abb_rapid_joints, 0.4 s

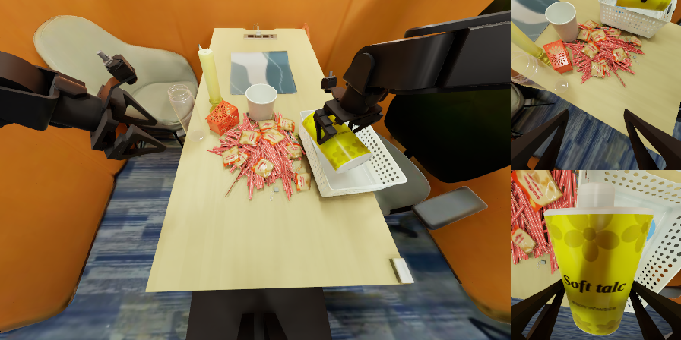R joints -98 42 112 -114 -109 -49 65, 505 -193 132, -3 -1 -100, 33 -94 0, 89. L joints 67 -75 -73 119 82 -18 -50, 464 226 187, 29 -55 -79, -88 -47 1, 81. Torso joints 120. Base. Camera 221 24 443, 51 -2 -86, -2 -100 1
T_ROB_R: MoveAbsJ [-98.0,41.9,111.7,-113.7,-109.3,-48.7,65.2], vmax, fine, tool0;
T_ROB_R: g_MoveTo 88.6;
T_ROB_L: MoveAbsJ [67.3,-74.7,-73.3,119.3,82.0,-18.0,-50.1], vmax, fine, tool0;
T_ROB_L: g_MoveTo 81.4;
Set_torso [120.0];
Set_base [0.0,0.0,0.0];

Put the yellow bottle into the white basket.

T_ROB_R: MoveAbsJ [-98.2,47.4,110.4,-116.3,-109.1,-53.0,65.5], vmax, fine, tool0;
T_ROB_R: g_MoveTo 78.0;
T_ROB_L: g_MoveTo 81.6;
